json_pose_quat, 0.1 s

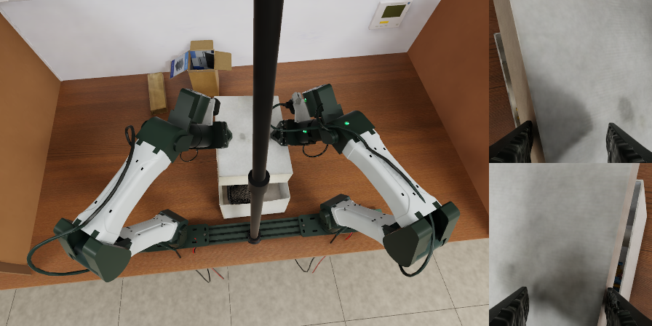R 222 -97 244, 42 51 -75, 22 -86 -47, 51. L 222 73 265, 44 -45 -78, -25 -89 37, 50. Camera -190 34 890, 46 -3 -89, -9 -100 -2
{"right": {"position": [0.222, -0.097, 0.244], "rotation": [0.262, -0.933, -0.048, -0.240], "gripper": 0.051}, "left": {"position": [0.222, 0.073, 0.265], "rotation": [0.218, 0.940, -0.074, 0.253], "gripper": 0.050}}

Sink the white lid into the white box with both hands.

{"right": {"position": [0.208, -0.083, 0.250], "rotation": [0.299, -0.922, -0.061, -0.237], "gripper": 0.050}, "left": {"position": [0.205, 0.071, 0.255], "rotation": [0.236, 0.941, -0.073, 0.232]}}
